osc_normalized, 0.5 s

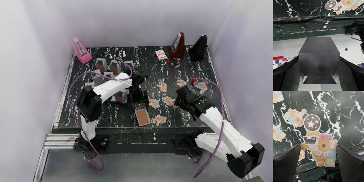R 196 -253 149, 58 -21 -79, -41 -91 -6, 72. L 164 -2 137, -36 -24 -90, 19 -96 19, 62. Camera -157 -3 956, 48 3 -88, 0 -100 -3

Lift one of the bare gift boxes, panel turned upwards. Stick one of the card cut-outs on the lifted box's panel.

[-0.141, 0.342, 0.174, 0.024, -0.084, 0.512, -0.54, 0.002, -0.176, -0.076, -0.046, 0.472, 0.156, -0.30]
